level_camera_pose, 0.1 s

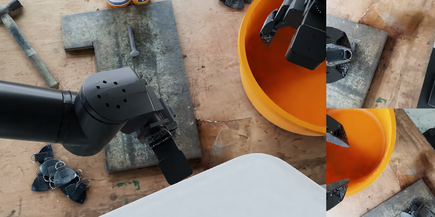R 243 626 321, 0 100 0, -91 0 42, 67. L -4 788 193, 12 99 6, -87 14 -46, 21. Camera 839, 0 95 31, 100 0 0
R561657330500600500409500542067 L499697298512599506413514454021

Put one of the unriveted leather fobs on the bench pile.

R561657330500600500409500542066 L495690301511599506414513451000
